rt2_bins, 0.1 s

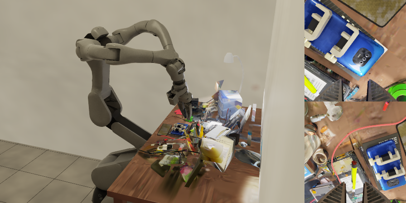R 608 -101 149, 15 35 -93, -92 39 0, 26. L 574 50 71, 21 9 -97, -58 82 -5, 38. Camera 960 -1667 815, -32 88 -34, 94 34 0

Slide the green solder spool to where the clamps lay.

0 128 128 128 128 128 128 197 128 141 128 129 128 153 173
